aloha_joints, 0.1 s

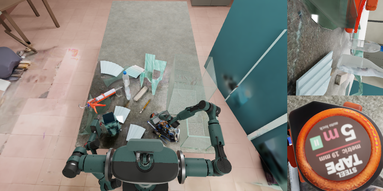R joints 0 89 123 90 29 -28 -72, 455 -75 74, 41 29 -87, 59 -81 0, 67. L joints -59 -121 92 -144 -6 47 -56, 401 408 98, 93 -3 -38, 38 2 93, 86. Camera -128 -9 1357, 53 3 -85, 3 -100 -1
[-1.022, -2.111, 1.604, -2.508, -0.107, 0.817, -0.975, 1.00, 0.001, 1.561, 2.151, 1.579, 0.507, -0.486, -1.259, 0.78]

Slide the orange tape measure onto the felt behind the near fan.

[-1.028, -2.112, 1.604, -2.512, -0.103, 0.826, -0.978, 1.00, 0.045, 1.565, 2.150, 1.595, 0.545, -0.464, -1.282, 0.31]
